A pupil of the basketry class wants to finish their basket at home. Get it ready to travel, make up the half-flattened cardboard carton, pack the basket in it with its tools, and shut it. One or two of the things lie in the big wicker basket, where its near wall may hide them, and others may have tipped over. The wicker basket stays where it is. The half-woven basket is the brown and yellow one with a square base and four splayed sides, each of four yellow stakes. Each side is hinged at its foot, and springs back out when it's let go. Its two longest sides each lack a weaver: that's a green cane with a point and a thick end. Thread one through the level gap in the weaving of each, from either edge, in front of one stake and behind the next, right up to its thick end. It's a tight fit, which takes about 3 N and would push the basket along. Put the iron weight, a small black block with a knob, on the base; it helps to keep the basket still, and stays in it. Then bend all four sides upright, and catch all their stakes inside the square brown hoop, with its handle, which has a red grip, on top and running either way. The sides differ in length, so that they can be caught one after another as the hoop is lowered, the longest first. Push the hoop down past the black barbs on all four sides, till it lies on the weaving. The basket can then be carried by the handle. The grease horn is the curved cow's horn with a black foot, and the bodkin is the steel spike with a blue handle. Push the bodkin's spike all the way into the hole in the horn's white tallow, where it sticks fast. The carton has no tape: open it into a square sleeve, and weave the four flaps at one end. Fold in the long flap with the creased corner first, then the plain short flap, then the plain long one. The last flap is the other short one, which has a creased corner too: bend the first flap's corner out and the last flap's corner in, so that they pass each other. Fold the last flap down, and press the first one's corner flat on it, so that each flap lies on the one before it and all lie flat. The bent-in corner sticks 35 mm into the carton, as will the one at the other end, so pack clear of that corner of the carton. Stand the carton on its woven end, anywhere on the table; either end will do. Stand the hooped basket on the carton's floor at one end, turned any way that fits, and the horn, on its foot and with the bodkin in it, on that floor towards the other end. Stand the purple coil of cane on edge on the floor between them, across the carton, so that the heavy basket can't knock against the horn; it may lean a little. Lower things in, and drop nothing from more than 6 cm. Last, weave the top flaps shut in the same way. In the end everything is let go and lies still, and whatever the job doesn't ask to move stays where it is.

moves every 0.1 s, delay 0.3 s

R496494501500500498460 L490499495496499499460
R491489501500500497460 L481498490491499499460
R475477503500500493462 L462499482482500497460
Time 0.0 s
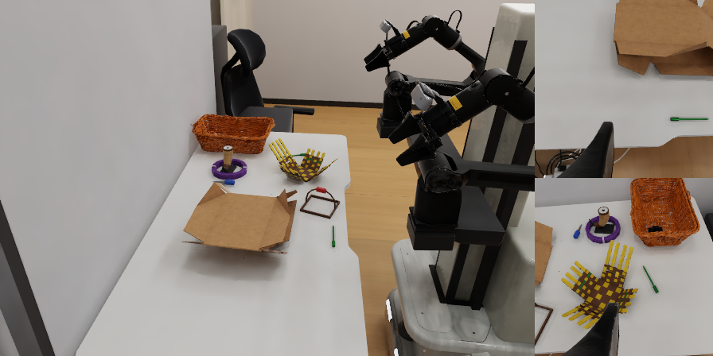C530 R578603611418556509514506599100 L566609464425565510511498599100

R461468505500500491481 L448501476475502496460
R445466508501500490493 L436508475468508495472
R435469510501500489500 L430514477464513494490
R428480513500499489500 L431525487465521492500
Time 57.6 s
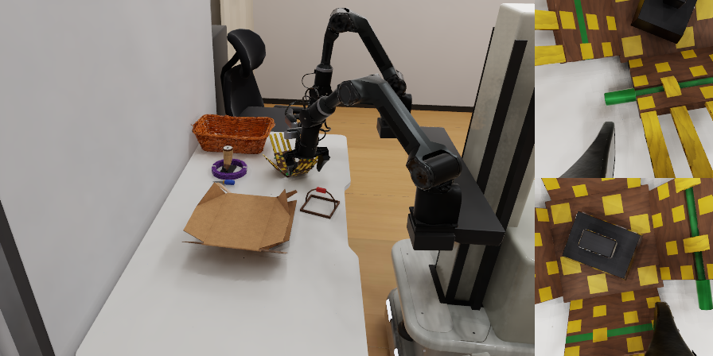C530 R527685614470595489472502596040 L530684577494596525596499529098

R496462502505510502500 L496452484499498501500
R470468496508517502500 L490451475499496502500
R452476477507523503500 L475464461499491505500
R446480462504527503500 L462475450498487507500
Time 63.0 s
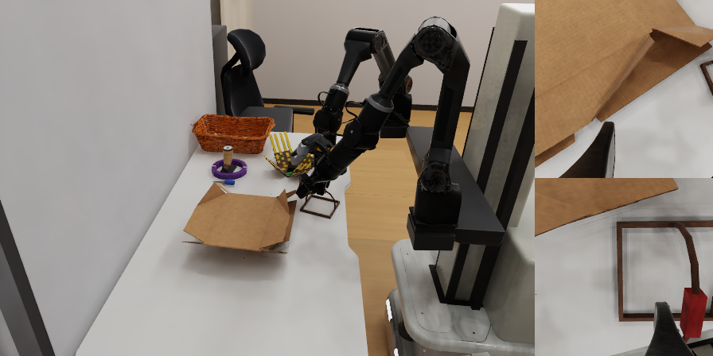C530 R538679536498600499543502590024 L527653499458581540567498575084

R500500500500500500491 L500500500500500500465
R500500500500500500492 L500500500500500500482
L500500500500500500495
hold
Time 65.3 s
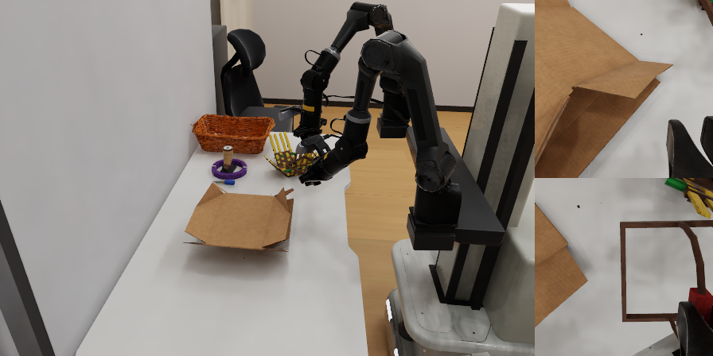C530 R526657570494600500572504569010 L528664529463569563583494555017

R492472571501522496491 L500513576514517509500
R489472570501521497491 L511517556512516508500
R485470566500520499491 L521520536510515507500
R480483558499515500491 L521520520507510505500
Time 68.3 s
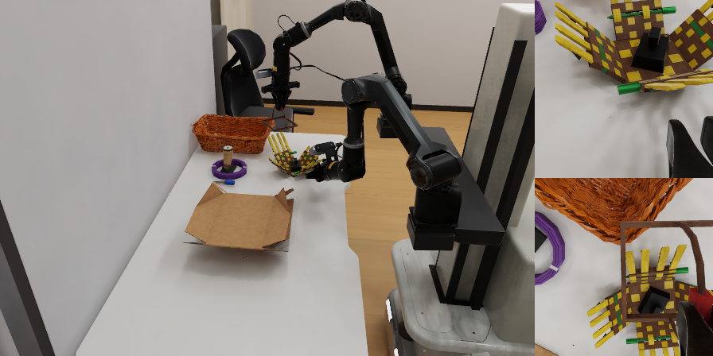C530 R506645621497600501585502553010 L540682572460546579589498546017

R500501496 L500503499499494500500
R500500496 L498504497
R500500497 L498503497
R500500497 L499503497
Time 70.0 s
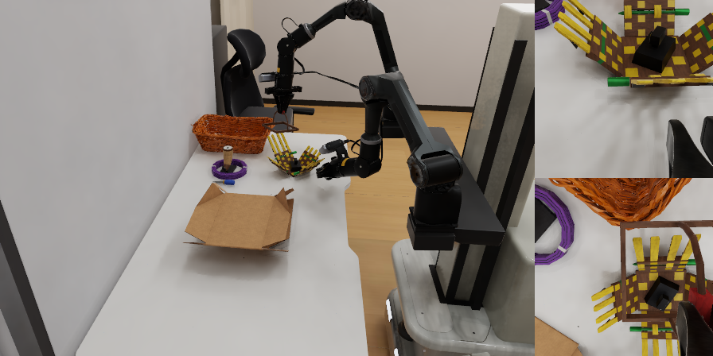C530 R509648620488598485586518548010 L543682574449546573582499558017

R504503514483514517491
R504503514484514517491
R503502513487512514491
R504503511489510511491
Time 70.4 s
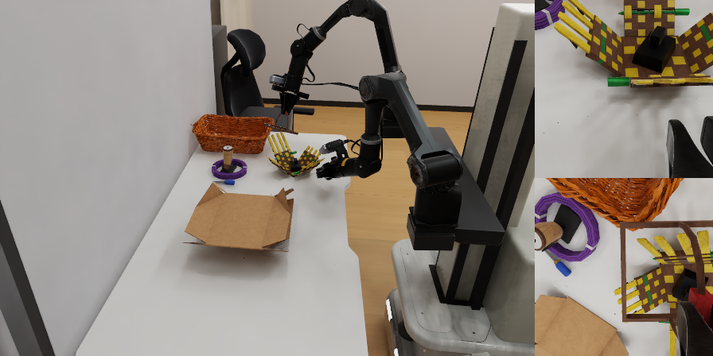C530 R511650623468588466587542527010 L543682574449546573582499558017

R503503507494506506491
R503502503496503503491
R503501501
R503501501
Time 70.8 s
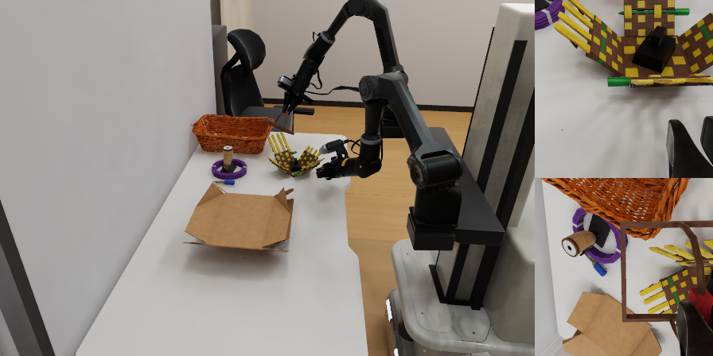C530 R512650627452578461582556511010 L543682574449546573582499558017

R504502501
R504502501
R503502501
hold
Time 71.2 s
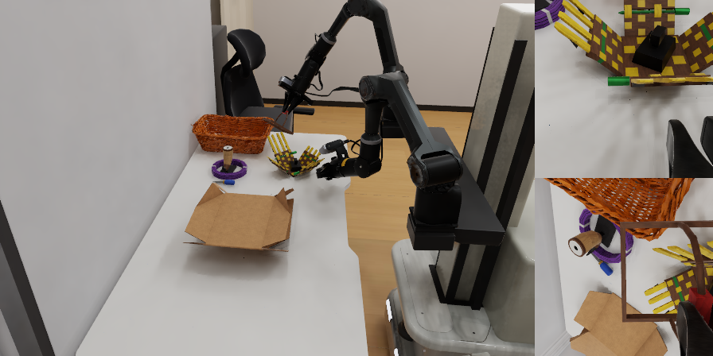C530 R512650627450577460581557510010 L543682574449546573582499558017

hold
hold
hold
hold
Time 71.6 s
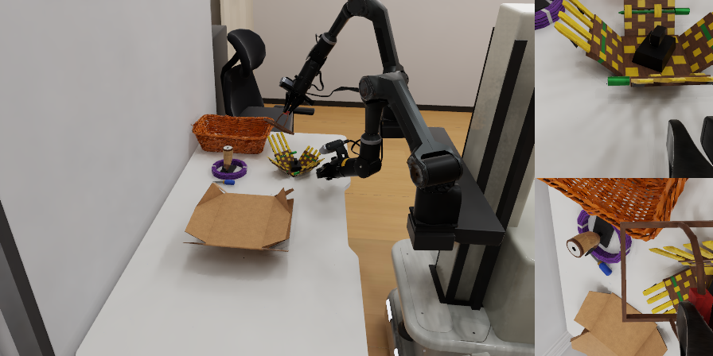C530 R512650627450577460582557509010 L543682574449546573582499558017

R502504497
R503508495
R504512493
R504514493502501500491
R503514493503502499491
R502514492503502498491
R498506491503506492491
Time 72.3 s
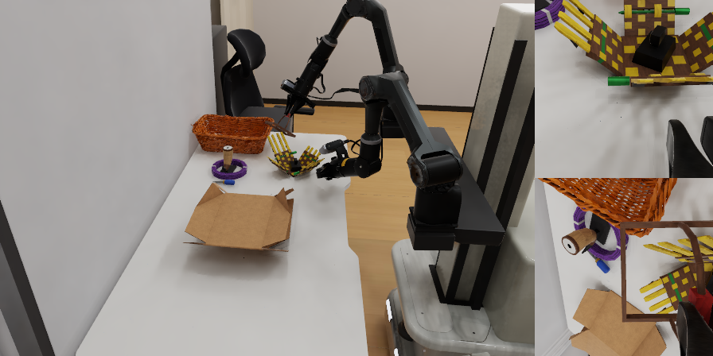C530 R514653626450576459582557507010 L543682574449546573582499558017

R493499490502510487491
R489493490502514483491
R486489492503514482491
R488489490507506483491
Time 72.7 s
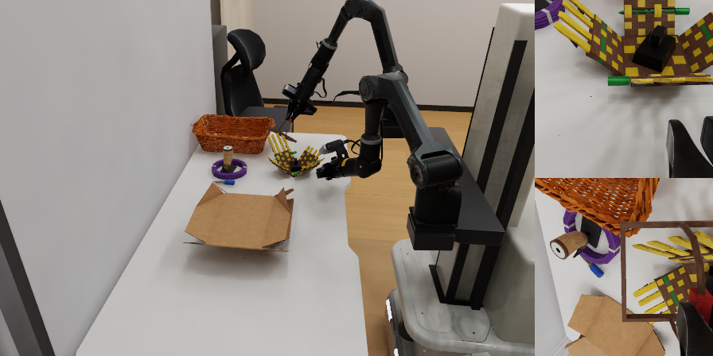C530 R515657622454580462586551502010 L543682574449546573582499558017

R490490488510498483491
R492491486512490484491
R494492484512486484491
R500496483513483486491
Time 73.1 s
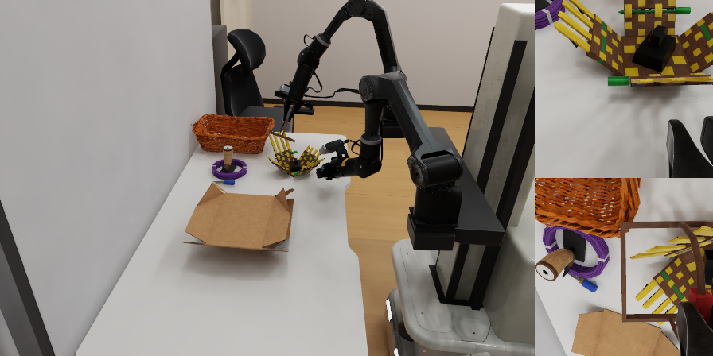C530 R511655618469590469595531496009 L543682574449546573582499558017

R505499482514482489491
R509501481516481494491 L497501504
R510503480517480497491 L494501507
R511503480518480499491 L492501510
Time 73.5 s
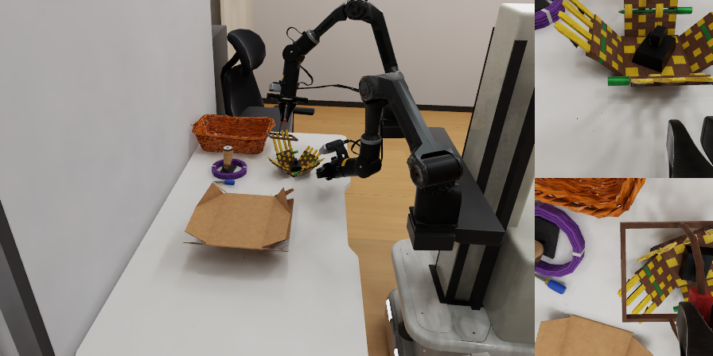C530 R510653612490597477597515517010 L543682574449546573582499558017

R511502480518480501491 L490501512
R510494482513483503491 L491501508
R509488483507485504491 L493500505
R507485485503487504491 L495500503
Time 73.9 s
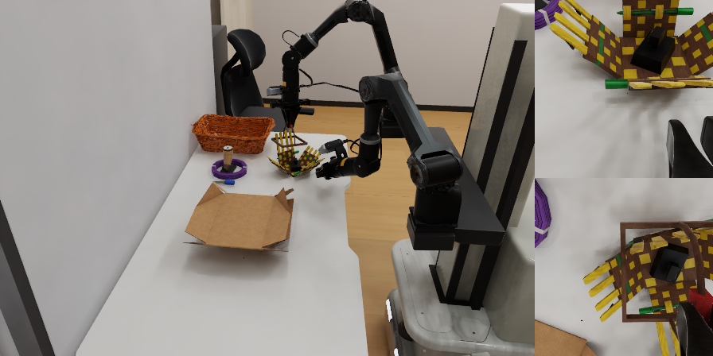C530 R517656604500600493591503542010 L542682576449546573582499558017

R507484486502489504491 L496500502
R502488491501492504491 L496499502
R499492494501495503491 L496499502
R498495498501497502491 L497499502
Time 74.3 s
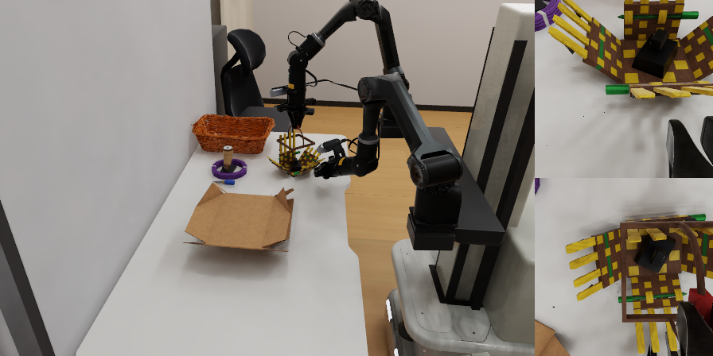C530 R521653599499600498584502554010 L541683577449547572582499558017

R497495498501498502491 L498500502
R497495498501498502491
R497495498501498502491
R497496499
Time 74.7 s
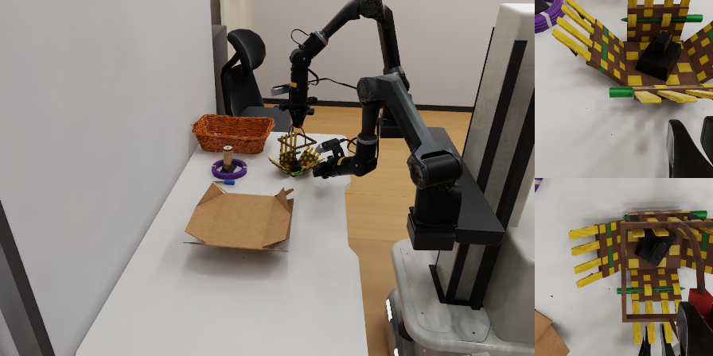C530 R521652598499600498583502556010 L540682577448546572581499558017

R498497499
R498498499
hold
hold
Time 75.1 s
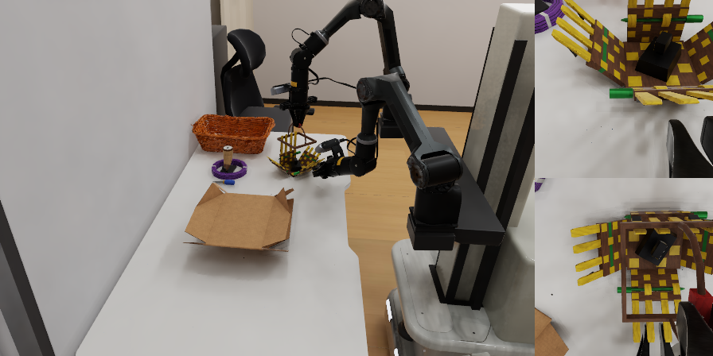C530 R521651597498600499582502558010 L540682577449546572581499558017

hold
R499499500 L498497504
R499498500 L495495509
L492492513
L489490516
L488488518
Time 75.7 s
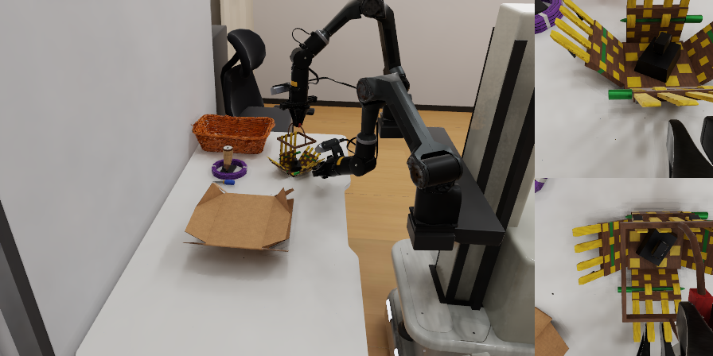C530 R521651597497600499581503558010 L540682579449547572581499558017

L487485519
L487485519502500501500
L487487518
L487489517
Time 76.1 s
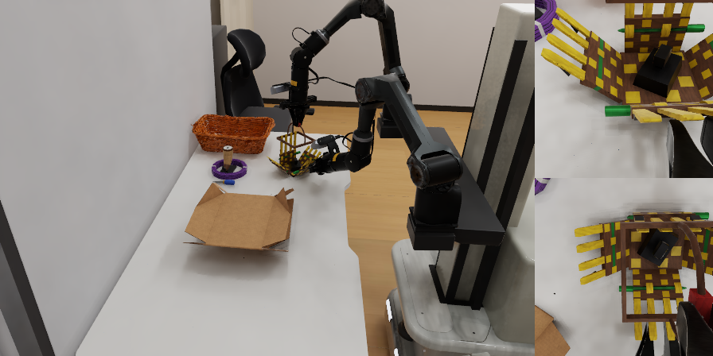C530 R521651597497600499581503558010 L537681584450548572582500557017

L487491516
L489494514
L490496512
L493497508
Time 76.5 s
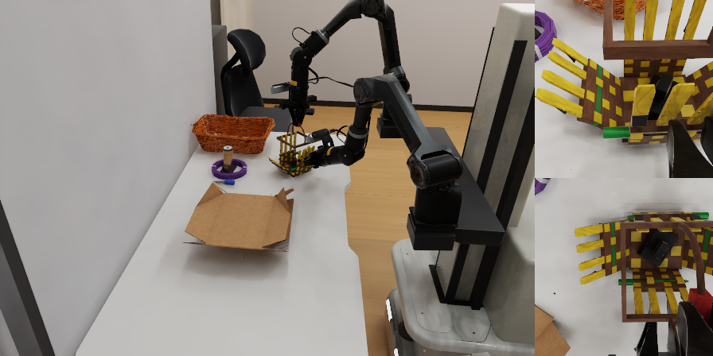C530 R521651597497600499581503558010 L533678590450546573582499557017

L496498504
R500504500 L498498501
R500508500 L498498500
R500512500 L498498500
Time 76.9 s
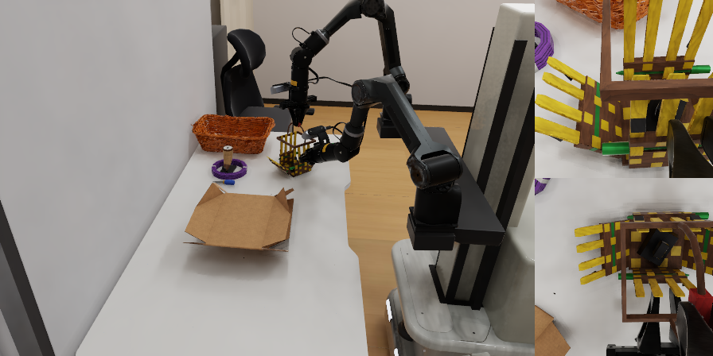C530 R521651597497600499581503558010 L531678593450546573583500556017

R500515500 L498498500
R500514499 L502497495
R498510498 L506496490
R499508498 L506500474
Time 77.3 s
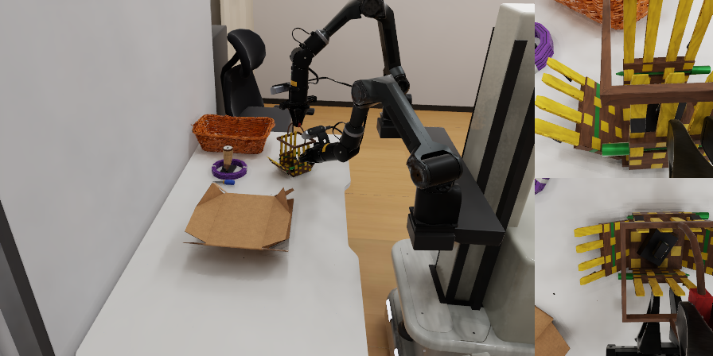C530 R521652597497600499581503558010 L531678593450546573582500557017

R499506498 L505502462501501500500
R498505499 L497505456
R498505499 L491508455502503500500
R498505499 L476509467503503500500
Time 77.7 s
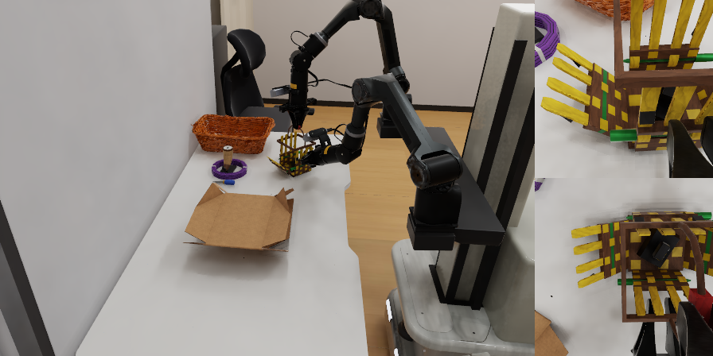C530 R521653597498600499582502558010 L532679586450548572582500557017

R498505499 L466509479503504500500
R498504500 L459509497502504500500
R498502500 L457509511502504500500
L458509519501504500500
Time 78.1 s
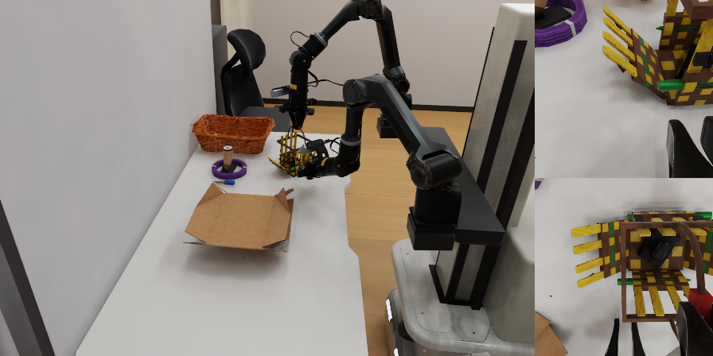C530 R521654597498600499581502558010 L525683573451547574583500555017

L460510520500504499500
L470510515499503499500
L479509510
L492507505
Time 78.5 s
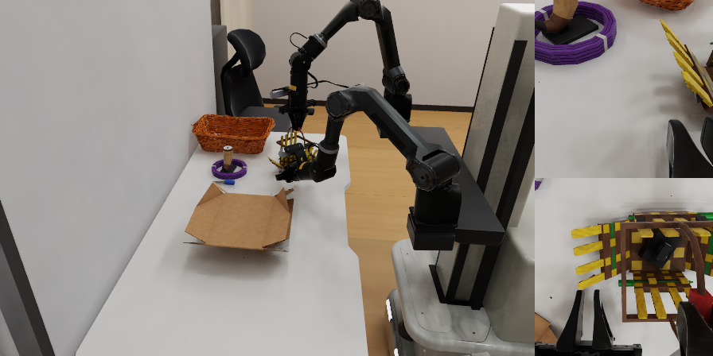C530 R521654597498600499581502558010 L508685578453544576585500553017

L499505503
L502503501
L502502500
L502502500
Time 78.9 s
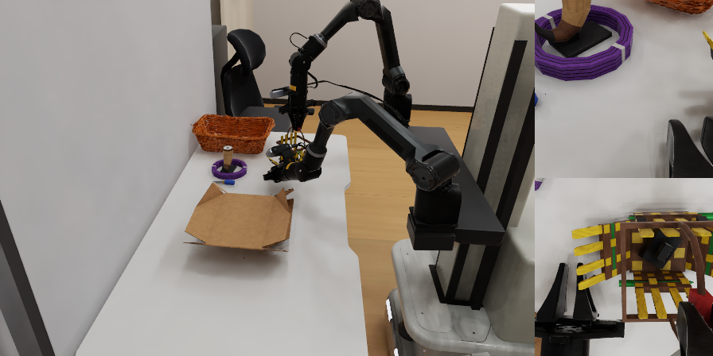C530 R520654597498600499581502558010 L503687580453545576585500552017

L502502500
L502502500
hold
hold
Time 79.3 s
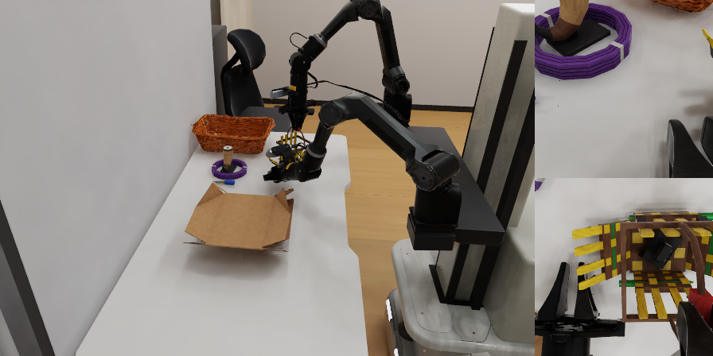C530 R520654597498600499581502558010 L503688580454545576585499552017

hold
R499500500 L506500504
R498500501 L510500507
R498500501 L516497511
L521494514
L522492514
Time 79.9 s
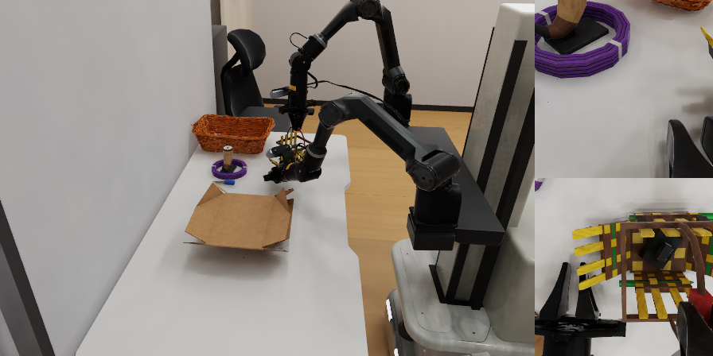C530 R520654597497600499581503558010 L504688581454546577586499552017

L522488514
L521486512
L520486510
L519488507
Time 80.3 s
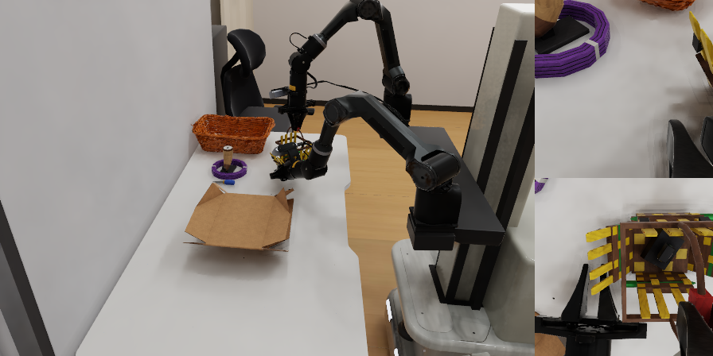C530 R520654597497600499581503558010 L510687584455546576586498552017

L518490506
L515491506
L513491507
R500504500 L512492508
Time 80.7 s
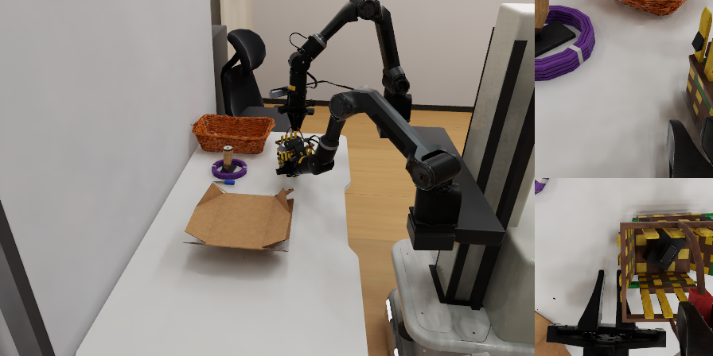C530 R520654597497600499581503558010 L514685585454547575585498553016

R500507500 L511492508502503501500
R500510500 L511492508502503501500
R500511500 L510492508501502501500
R504510503 L508492500
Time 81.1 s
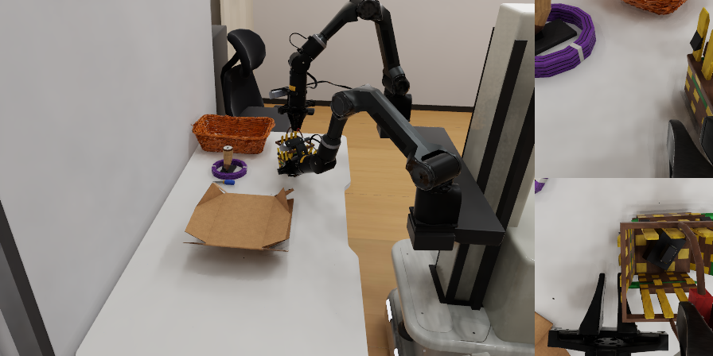C530 R520655597498600499581502558010 L514685585453547575584498554016

R506509505 L505493492
R505507505 L516493482502501501500
R503504504 L524494473502499502500
R502502502 L537499485502495502500
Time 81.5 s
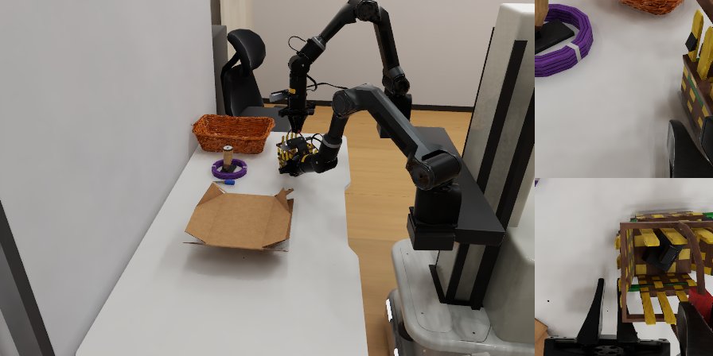C530 R521658597498600499581502558010 L516683584454547575585498553016

R502502502 L544503500503491502500
R503502502 L544505516503488503500
R502501501 L542509522503486503500
R502500501 L536514526502486502500
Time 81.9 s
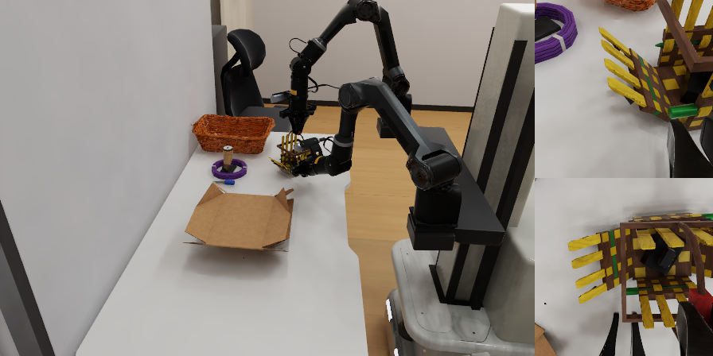C530 R521658598497600499581502558010 L530681582453544576585498553016

L530515529502486502500
L525517531502486502500
L523519531501487501500
L511519529500489500500
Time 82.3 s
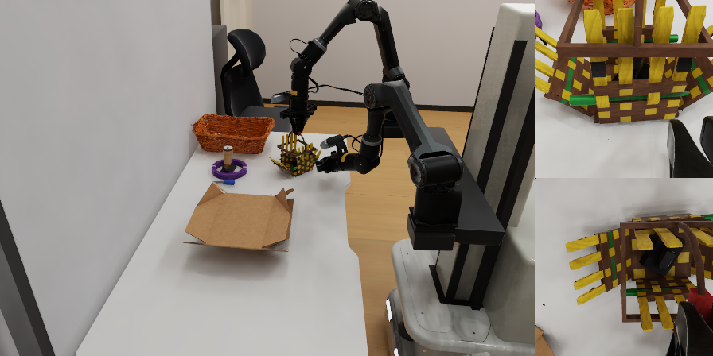C530 R522659598497600499581502558010 L547683593443538573578499562016

L500518528499492499500
L485514523498494499500
L477512520497496499500
L475511515497497498500
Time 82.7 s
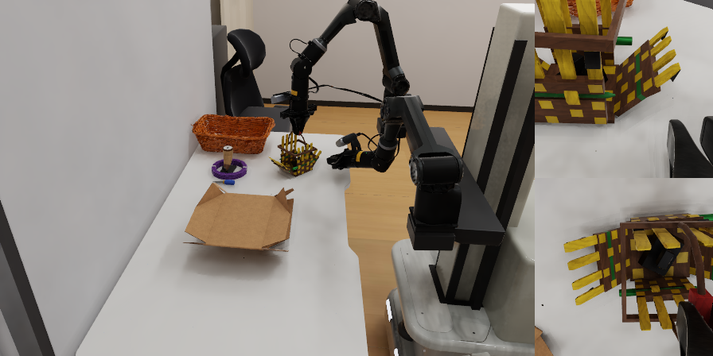C530 R522659598498600499581502558010 L555687606435534568572499570016

L474510512497497498500
L478510504498497498500
L484510499498498498500
L487510496498498498500
